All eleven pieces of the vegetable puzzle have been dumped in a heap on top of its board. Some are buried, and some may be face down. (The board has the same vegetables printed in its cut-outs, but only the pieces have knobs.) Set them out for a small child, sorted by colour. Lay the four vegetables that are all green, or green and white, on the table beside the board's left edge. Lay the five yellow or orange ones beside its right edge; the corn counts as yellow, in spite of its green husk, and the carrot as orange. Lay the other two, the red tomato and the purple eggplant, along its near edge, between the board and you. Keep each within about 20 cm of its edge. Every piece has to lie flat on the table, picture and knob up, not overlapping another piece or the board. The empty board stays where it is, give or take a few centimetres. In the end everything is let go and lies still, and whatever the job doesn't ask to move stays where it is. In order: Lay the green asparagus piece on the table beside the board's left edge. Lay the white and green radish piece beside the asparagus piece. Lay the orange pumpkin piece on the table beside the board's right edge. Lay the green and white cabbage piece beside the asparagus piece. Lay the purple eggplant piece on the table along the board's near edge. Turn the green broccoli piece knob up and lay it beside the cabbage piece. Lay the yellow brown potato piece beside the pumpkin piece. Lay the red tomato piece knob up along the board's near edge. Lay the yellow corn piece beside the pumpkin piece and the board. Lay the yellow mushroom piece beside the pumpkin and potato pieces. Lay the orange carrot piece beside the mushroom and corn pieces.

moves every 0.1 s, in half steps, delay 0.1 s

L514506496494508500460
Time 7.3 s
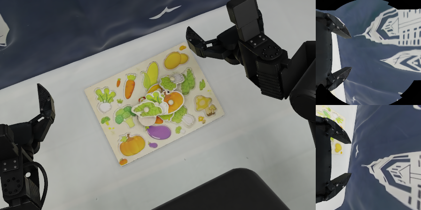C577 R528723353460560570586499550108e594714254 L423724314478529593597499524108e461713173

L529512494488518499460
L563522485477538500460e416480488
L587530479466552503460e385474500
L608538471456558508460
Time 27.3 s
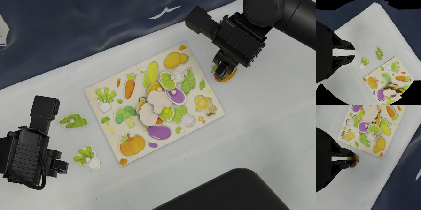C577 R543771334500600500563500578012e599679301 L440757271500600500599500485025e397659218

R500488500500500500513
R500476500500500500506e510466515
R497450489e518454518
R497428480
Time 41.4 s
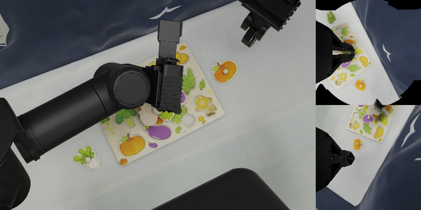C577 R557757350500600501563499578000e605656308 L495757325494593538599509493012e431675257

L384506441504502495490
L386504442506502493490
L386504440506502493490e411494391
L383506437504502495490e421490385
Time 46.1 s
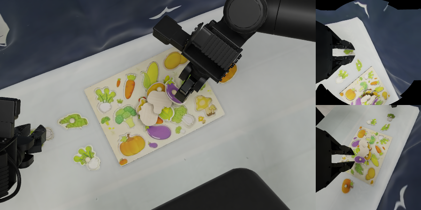C577 R516758317481597488561521576026e596665309 L427757293505588547599500490025e394659198

R468538518502502501500
R472542511
R482542503
R492534500
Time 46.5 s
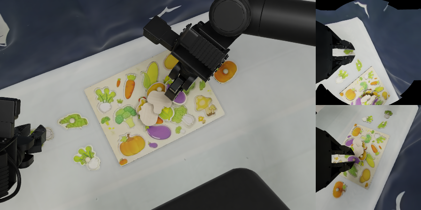C577 R511765319481597489561521576026e590668310 L427757293505588547599500490025e394659198

R496526499
R498514499
R500506500
hold
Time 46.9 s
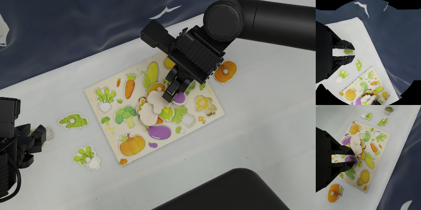C577 R510769319481597489561521576026e588670309 L427757293505588547599500490025e394659198

hold
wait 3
R500500500500500500474
R500500500500500500474
R500500500500500500482
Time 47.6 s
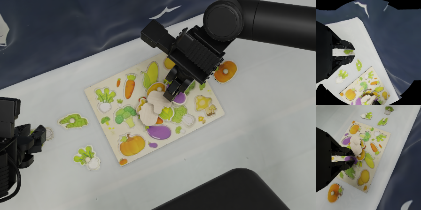C577 R510769319481598489561521576012e588670309 L427757293505588547599500490025e394659198

R500500500500500500489
R500500500500500500489
R500500500500500500489
R500486500
R500474500
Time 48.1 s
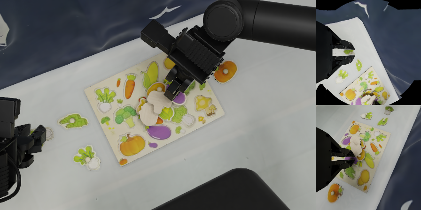C577 R510768319481598488562521576012e589669310 L427757293505588547599500490025e394659198

R504442493
R508416488503500497490
R524438447507500492490
R539474407510498488490
